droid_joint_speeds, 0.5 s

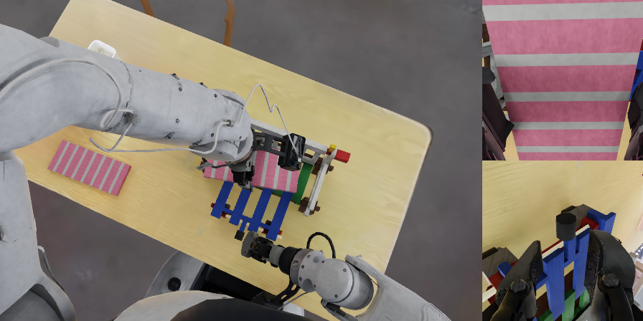R joints -31 -38 -6 -124 -143 -32 -12, 208 18 102, -2 71 -71, -3 71 71, 35. L joints 136 76 -119 -108 -16 -12 -20, 371 85 175, 6 -26 -96, -98 -22 -1, 97. Camera 204 42 920, 22 9 -97, 39 -92 0

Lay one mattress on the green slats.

[0.00, 0.00, 0.00, 0.00, 0.00, 0.00, 0.00, 0.70, 0.44, 0.26, 0.04, 0.41, 0.32, -0.09, 0.20, 0.53]
